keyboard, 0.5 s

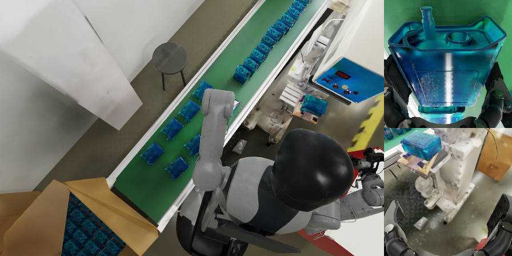R 835 1050 154, -6 28 96, 100 -1 7, 121. L 138 1263 337, -1 100 -1, -80 0 60, 105. Camera 1290, 0 97 24, 100 0 0

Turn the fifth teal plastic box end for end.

L> d1 f5 z16
